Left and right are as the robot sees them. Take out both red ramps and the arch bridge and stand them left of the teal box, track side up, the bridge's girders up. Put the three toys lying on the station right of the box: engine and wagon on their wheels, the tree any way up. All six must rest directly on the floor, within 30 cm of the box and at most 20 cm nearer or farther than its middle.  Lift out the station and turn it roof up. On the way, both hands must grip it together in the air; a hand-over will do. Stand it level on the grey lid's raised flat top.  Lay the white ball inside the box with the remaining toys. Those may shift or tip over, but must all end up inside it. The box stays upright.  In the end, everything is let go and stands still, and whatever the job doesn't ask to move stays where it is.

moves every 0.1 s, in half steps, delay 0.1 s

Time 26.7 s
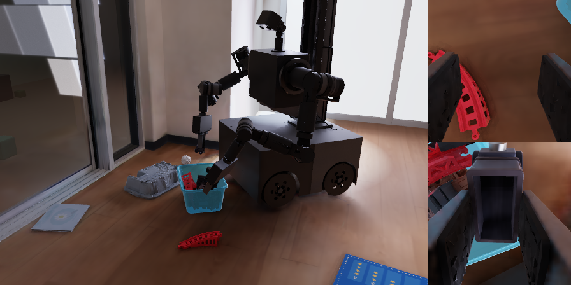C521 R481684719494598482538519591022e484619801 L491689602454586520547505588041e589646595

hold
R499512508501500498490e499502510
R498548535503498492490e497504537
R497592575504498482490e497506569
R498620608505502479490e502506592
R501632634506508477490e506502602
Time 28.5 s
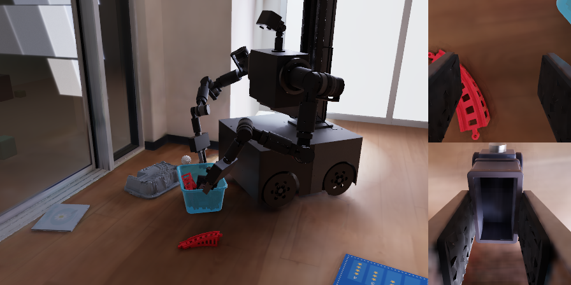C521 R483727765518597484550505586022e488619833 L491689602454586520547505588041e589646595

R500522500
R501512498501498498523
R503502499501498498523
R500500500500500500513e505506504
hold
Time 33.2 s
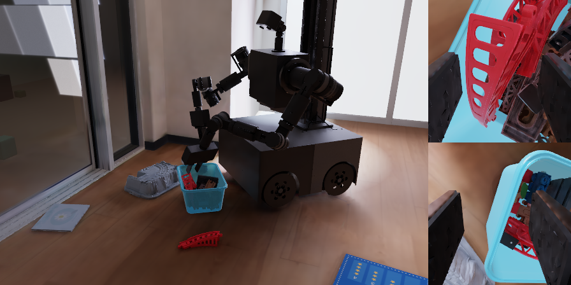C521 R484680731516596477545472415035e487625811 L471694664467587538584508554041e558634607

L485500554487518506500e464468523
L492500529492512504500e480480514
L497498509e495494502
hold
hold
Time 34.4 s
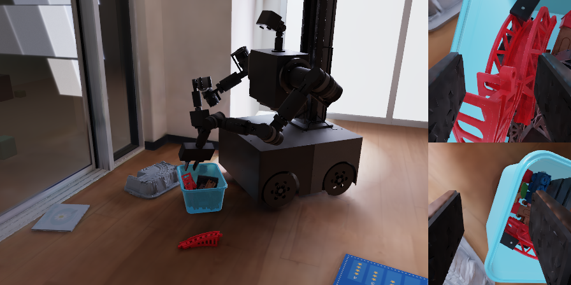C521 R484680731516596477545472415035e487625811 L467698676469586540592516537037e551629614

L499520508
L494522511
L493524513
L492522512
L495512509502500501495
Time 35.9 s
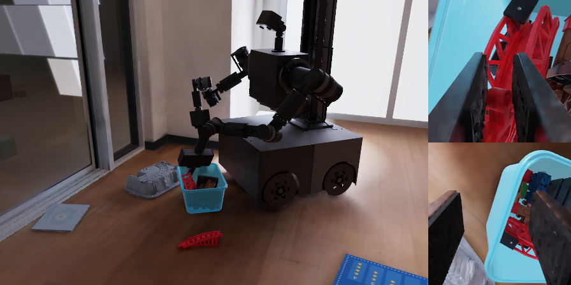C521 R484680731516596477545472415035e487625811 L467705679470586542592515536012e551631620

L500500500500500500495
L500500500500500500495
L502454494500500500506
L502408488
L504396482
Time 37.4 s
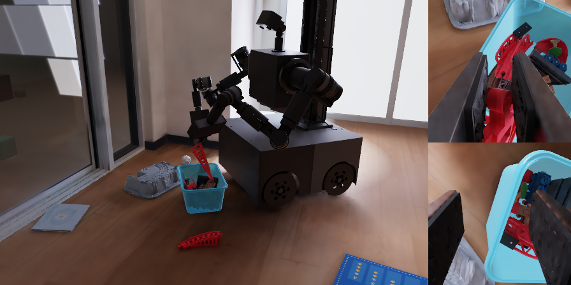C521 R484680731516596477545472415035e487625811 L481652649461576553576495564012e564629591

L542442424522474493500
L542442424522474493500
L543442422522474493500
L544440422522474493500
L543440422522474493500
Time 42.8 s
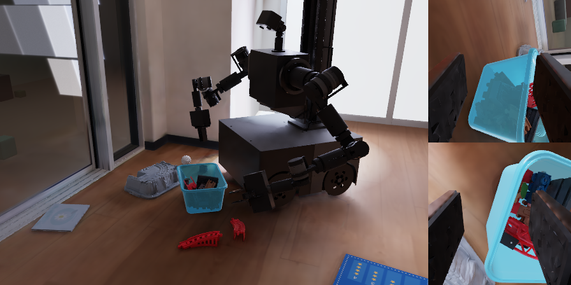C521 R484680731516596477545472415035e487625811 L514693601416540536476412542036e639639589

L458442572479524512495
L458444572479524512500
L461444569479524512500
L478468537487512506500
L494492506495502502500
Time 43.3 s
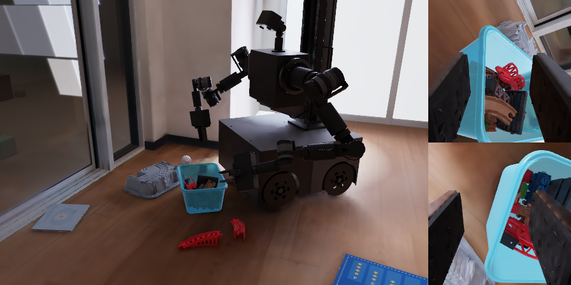C521 R484680731516596477545472415035e487625811 L504680617420539545494419558032e633636580

hold
hold
hold
L499506504497502501500e496504501
L489520519491510501500e478514507
L478538543482522502500e455530514
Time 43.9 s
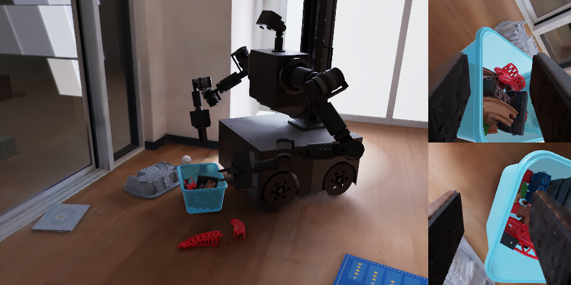C521 R484680731516596477545472415035e487625811 L504681619421540546496421561032e630636580

L468548567475532506500e433538523
L458554594469542510500e410542527
L452550619461556514500e386538534
L448544636453568519500e363528539
L449534637447574524500e352508541
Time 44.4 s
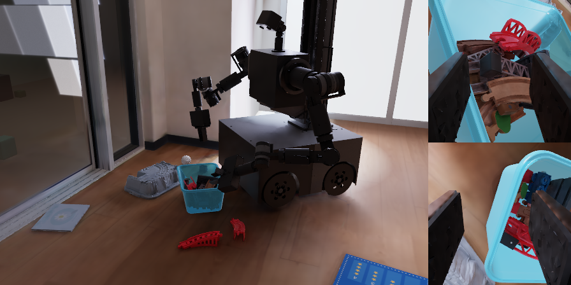C521 R484680731516596477545472415035e487625811 L494695643439550561531444577032e608645588

L455522633442582526500e344488547
L458508612438584531500e345468549
L455498584433582534500e352450552
L454488552434578532500e367436553
L452480523436568530500e386430551
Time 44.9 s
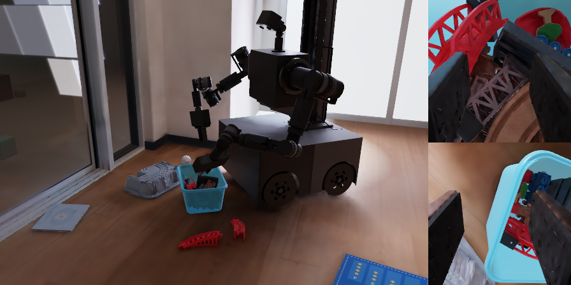C521 R484680731516596477545472415035e487625811 L483700672471576559590500544032e569639600

L453476500445552525500e414436544
L460474492455540518500e439446536
L475480493475522510500e467468522
L489490496492508506500e489488507
hold
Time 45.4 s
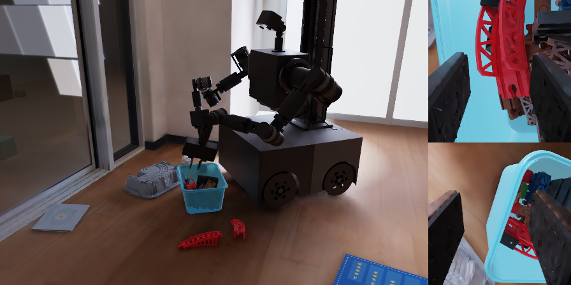C521 R484680731516596477545472415035e487625811 L473694673474590536596527501032e550626609

hold
hold
hold
L501512503
L501524504
L501528504499500497500
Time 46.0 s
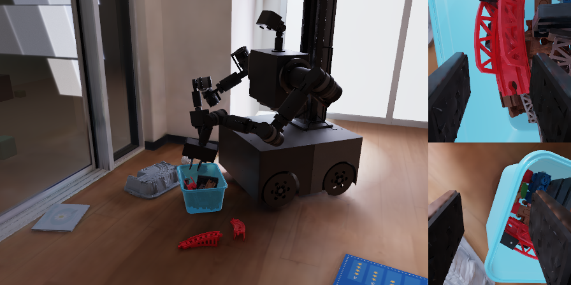C521 R484680731516596477545472415035e487625811 L474696673475590535596527501032e551627610

L501528504e512528538
L500526506e516534540
L501526509
L504530508498502499500
L499518502
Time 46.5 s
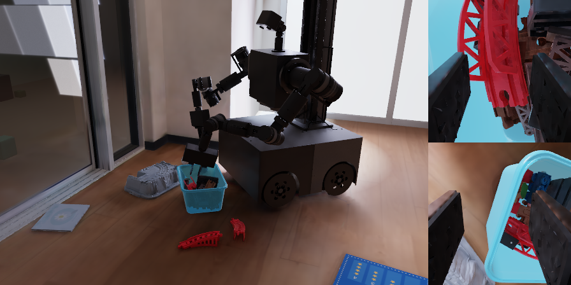C521 R484680731516596477545472415035e487625811 L474704674476591534597526500032e553631616

L496516505500500500504
L495522509e501508528
L494524511e502508530
L497516508
L495516507
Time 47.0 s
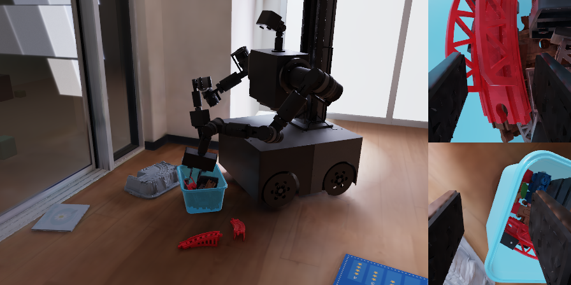C521 R484680731516596477545472415035e487625811 L473710676476591534597526500035e553632621

L492522510
L495514507
L499502504500500500473
L500500500500500500473
L501500498500500500491
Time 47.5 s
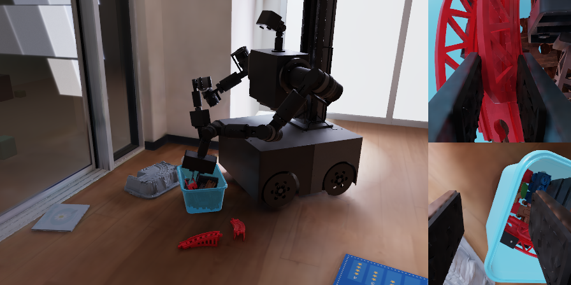C521 R484680731516596477545472415035e487625811 L473714677477591534597525500011e552632624

hold
hold
hold
L516468480500500500490
L531438460500500500490
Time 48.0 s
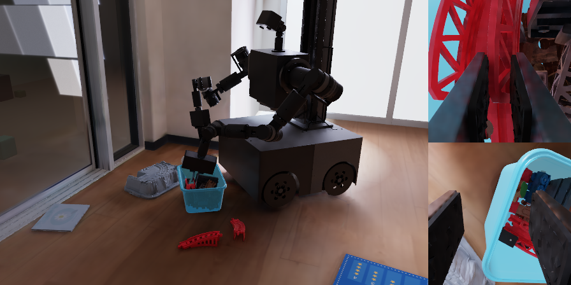C521 R484680731516596477545472415035e487625811 L473712677477591534597525500007e552632622

L520420469
L506408489
L505414474504492499500
L510424448506482500500
L513438426509474499497e534516453
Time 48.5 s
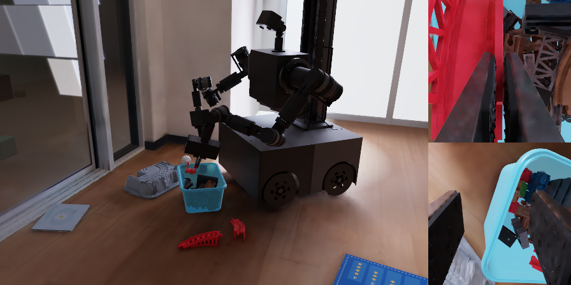C521 R484680731516596477545472415035e487625811 L477690669474590536597526505003e555633611

L517444421511470500497e542520453
L517446421511470500497
L516446419511470500497
L518446419511470500497
L517448421511470500497
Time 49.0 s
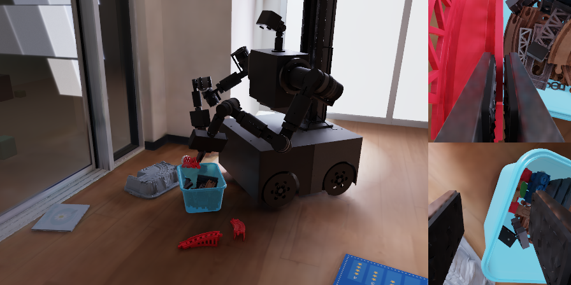C521 R484680731516596477545472415035e487625811 L480673648464586536591523534003e565635598

L518444419511470500497
L518444419511470500497
L510470453506482500497
L502494488
hold
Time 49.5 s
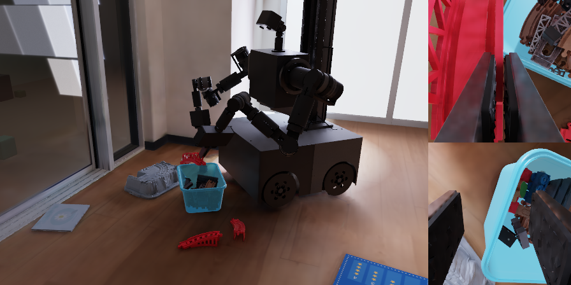C521 R484680731516596477545472415035e487625811 L484662631457583534581519556003e572635590

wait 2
L497506501502498501497e506506502
L489522502509494503497e516518510
L478542503518486504497e529532519
L472564496522478504497e541542527
L470582487526472505497e553548536
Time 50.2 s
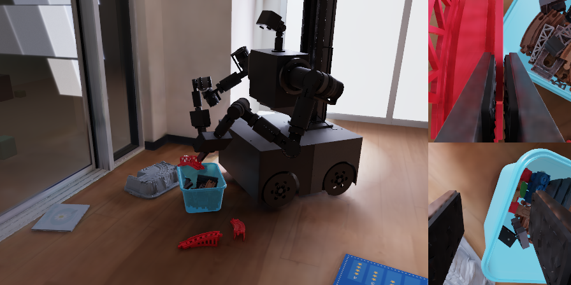C521 R484680731516596477545472415035e487625811 L480670632451578539575514565003e578641595

L480600474526466505497e564552542
L495620460522462504497e573550547
L511628451518462502497e576544548
L528628444512462502497e576536548
L544626441508464501497e573528547
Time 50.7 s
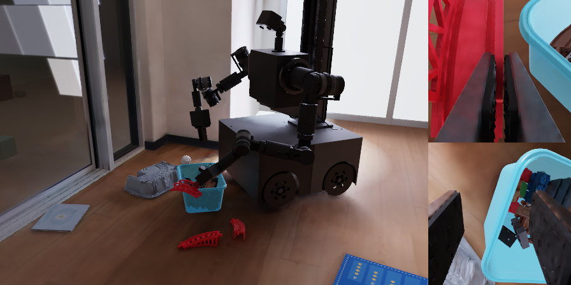C521 R484680731516596477545472415035e487625811 L478698622436569535550503586003e593652605

L551608450505470498497e561518538
L548582462501478496497e545512529
L534550476501486498497e528506518
L513518492e513502507
hold
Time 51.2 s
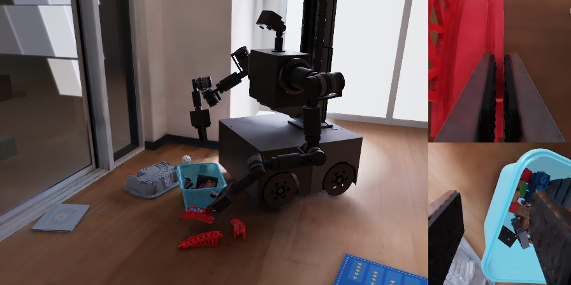C521 R484680731516596477545472415035e487625811 L489720612431569523531499595003e607656613

hold
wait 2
L500512500
L500524500
L500526500
L500526500
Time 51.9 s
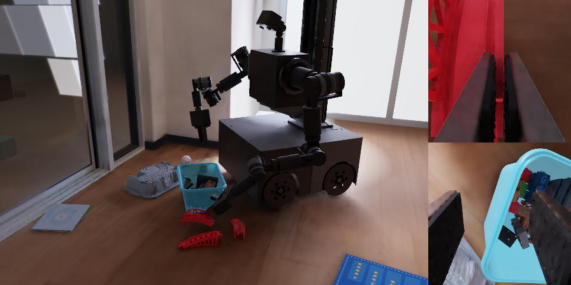C521 R484680731516596477545472415035e487625811 L489723611431569522530500595003e606656613

L500526500
L500526500498502499497
L500526500
L500524500
L500512500500500500519
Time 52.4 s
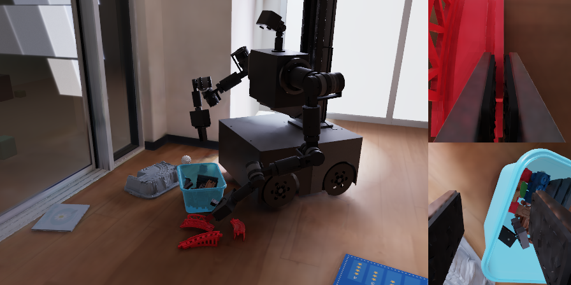C521 R484680731516596477545472415035e487625811 L489731611431569522531500595003e605656612

L500504500500500500519
L500500500500500500508
hold
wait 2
L517464495
L534426489
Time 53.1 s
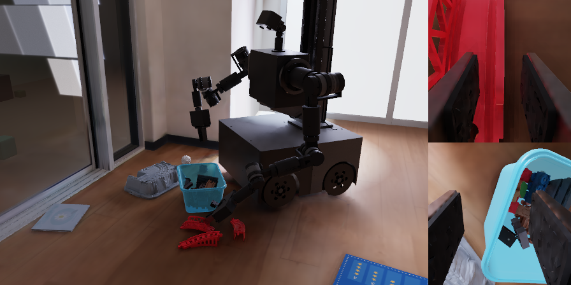C521 R484680731516596477545472415035e487625811 L489727611431568523531500595022e606656612

L525410490
L519412494
L510408497502508501506
L508410501502516501506
L504450499502510501500
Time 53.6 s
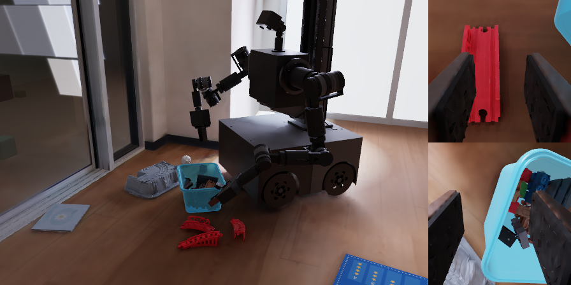C521 R484680731516596477545472415035e487625811 L495706610432569526535500594026e613655609

L500486500
hold
hold
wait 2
R504508489500502500500e500500489
R510528459505512498500e501500460
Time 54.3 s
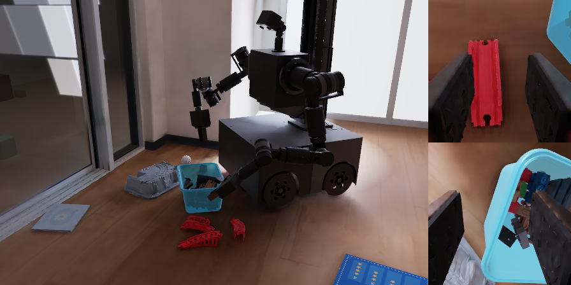C521 R484681731515596477544473414035e487625807 L494701609432568528537499593027e612654606

R516554425511522500500e505498421
R521572399513528505500e512494394
R518576390513534511500e524490379
R513570384510534519500e536484375
R507554390506530525500e545480380
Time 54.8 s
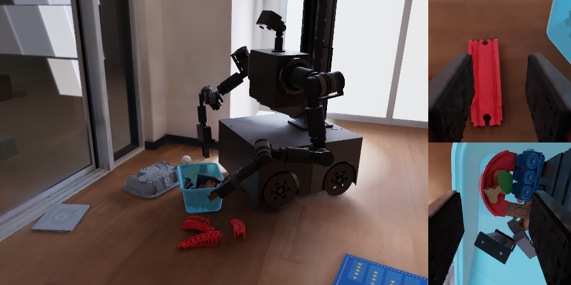C521 R488698709506599485520484403035e490624788 L494701609432568528537499593027e612654606

R497532401499524527500e546478400
R496516420496516524500e542480424
R495504449497510516500e529486455
R498500480498502506500e512496483
R501498496
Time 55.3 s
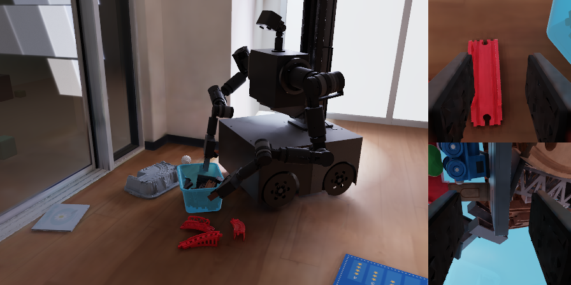C521 R487704689484598485505486401035e500619767 L494701609432568528537499593027e612654606

hold
hold
hold
R497512497501502503492
R496524494501502503492
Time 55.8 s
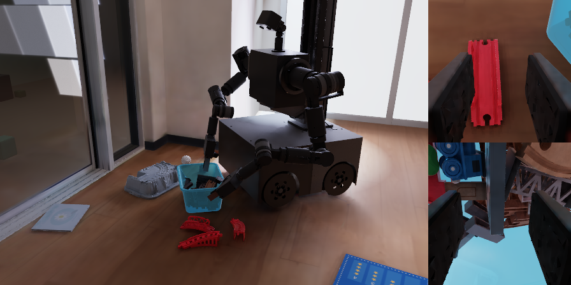C521 R486704688483597485505486401033e500620767 L494701609432568528537499593027e612654606

R496526494501502504500
R500526494
R498522495
R498520495
R497524497
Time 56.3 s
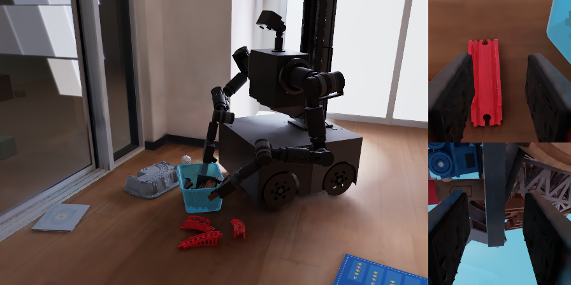C521 R484711687481597486504486401029e505621764 L494701609432568528537499593027e612654606

R497526497
R498524495
R499512497499500502472
R501502498499500502472
R500500500500500500489
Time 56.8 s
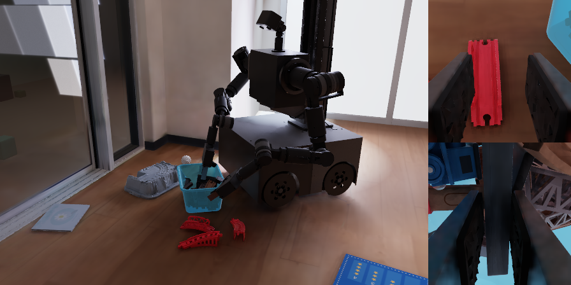C521 R484715686480597485505486401013e508622762 L494701609432568528537499593027e612654606

R502500501500500500489
R500500500500500500489
R494482504503500499490
R488462509506502500490
R490454509506502500490
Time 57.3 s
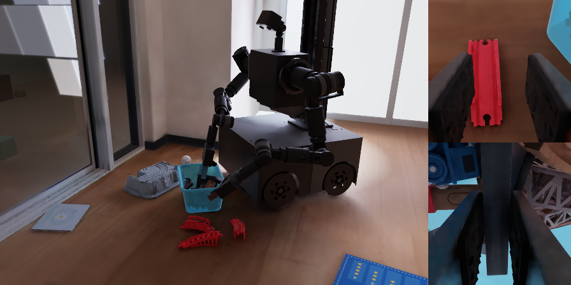C521 R484714687480597487504488401011e507621762 L494701609432568528537499593027e612654606

R494450504506500500491
R496450505506502500491
R498446506504502499491
R499426504
R497406508504500501491
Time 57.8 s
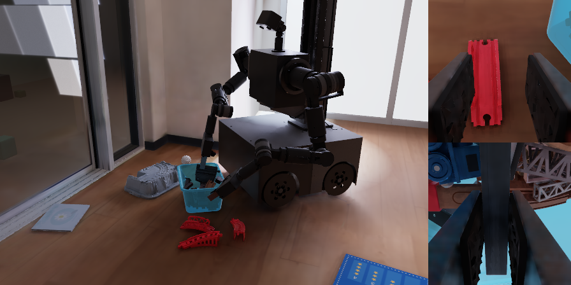C521 R483699688481598492503492400011e502615761 L494701609432568528537499593027e612654606

R504402512506492502491
R511404512504486501491e480480510
R517436512502476501491e486504516
R521466512500468500491
R519486511502464501491
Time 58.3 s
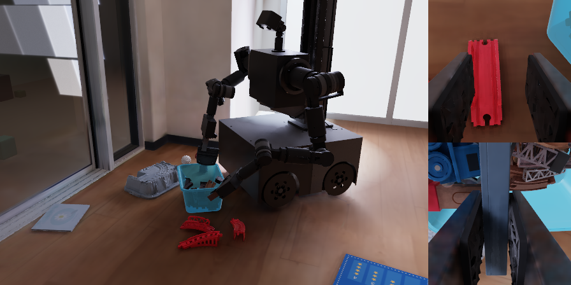C521 R486677690481598491517495402011e496609764 L494701609432568528537499593027e612654606

R518494510502464501490
R515498512502466501490e500526517
R517500512502466501490e505530515
R519502511502466501490
R518500510502466501490
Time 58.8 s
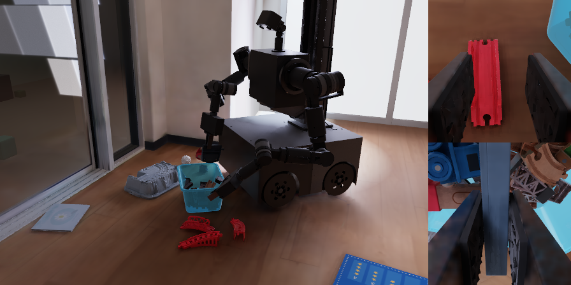C521 R491676694484598487549497413011e494613769 L494701609432568528537499593027e612654606

R518500510504466501490
R518500510504464501490e504520512
R517500512502466501490e506524513
R518502510502466501490
R518502510502464501490
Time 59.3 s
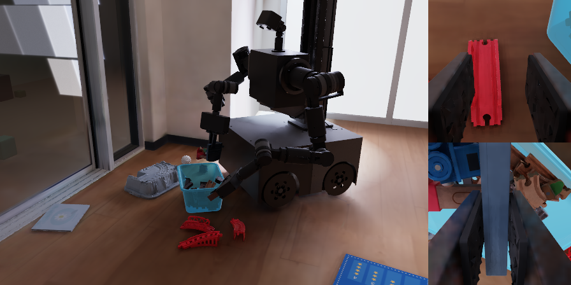C521 R496676697488598485578500437011e494616772 L494701609432568528537499593027e612654606

R518500510503466499490
R518500510503468499490e503514510
R516500510502470501490e508518507
R511500506502480501490
R509500505500482500490
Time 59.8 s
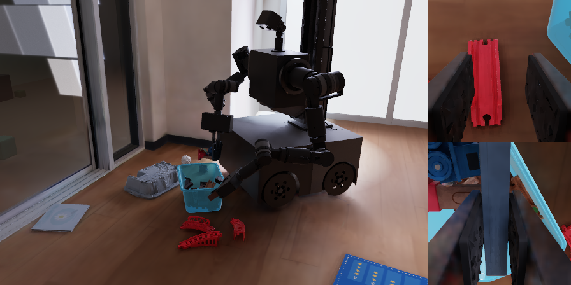C521 R500676699493598484592500460011e493618775 L494701609432568528537499593027e612654606

R510500508500478500490
R510500508502480501490
R507500505502488501490e511514500
R507498505500488500490e511516500
R509498503500484500490
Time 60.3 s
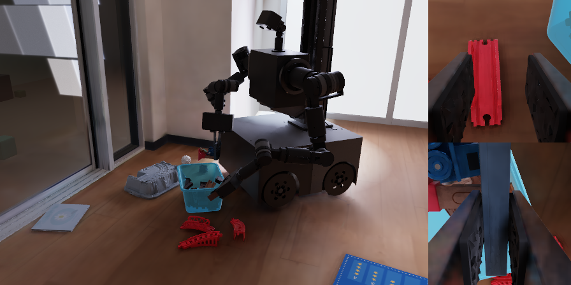C521 R502676701495599484597501476011e493619776 L494701609432568528537499593027e612654606

R507500505502486501490
R507500505502488501490
R505498504500488500490
R512490508502478501490
R519482513502468501490e503504499
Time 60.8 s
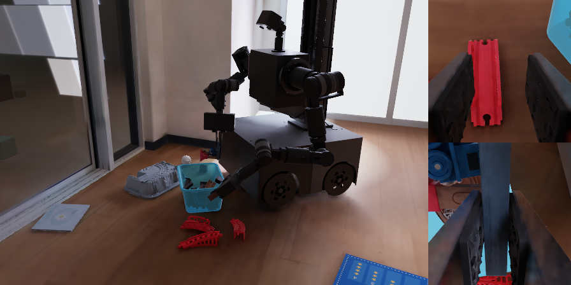C521 R505676702498599484599501490011e493620776 L494701609432568528537499593027e612654606

R511488506500480500490e506508500
hold
hold
hold
L492496523502508501500e491500497
L476482587507526505500e465498492
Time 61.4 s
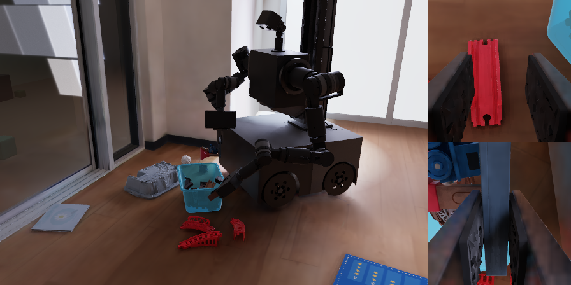C521 R506673703499599484600501502011e493620776 L495702611433568530539499592027e608654605

L464460663513550507500e436496488
L473438715516570510500e410488485
L498420739517582512500e397478485
L533412730514586514500e393470485
L562418696512582515500e398462487
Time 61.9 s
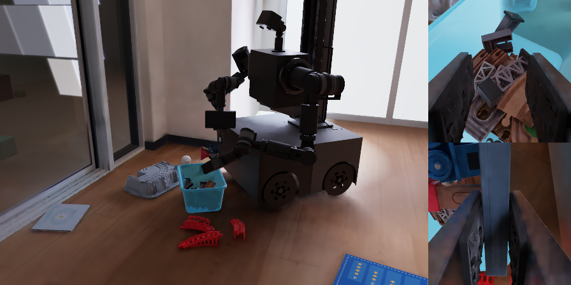C521 R506673703499599484600501502011e493620776 L491687661457557570584495555027e592651602

L578434653509574512500e410458490
L572452602504558508500e428462494
L545472552501534504500e458476498
L517488519501512503500e485490499
L503498503
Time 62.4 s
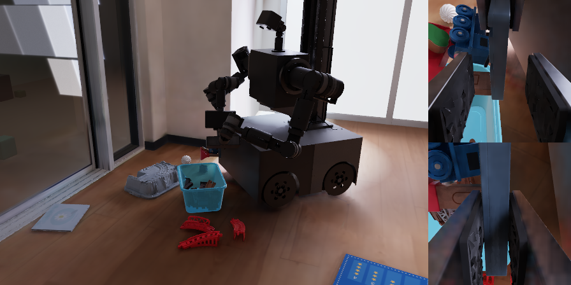C521 R506673703499599484600501502011e493620776 L507674691495551586600501505027e573643600

hold
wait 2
L497504508
L498508512
L500508513502502501500
L498508512
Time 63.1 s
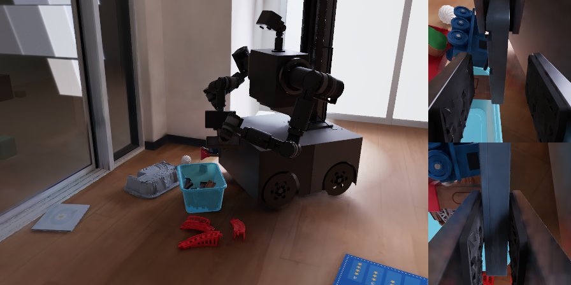C521 R506673703499599484600501502011e493620776 L507675693495551586600501505027e573643601

L499508510
L499508510502502501500
L499506508
L500504506
L499506508
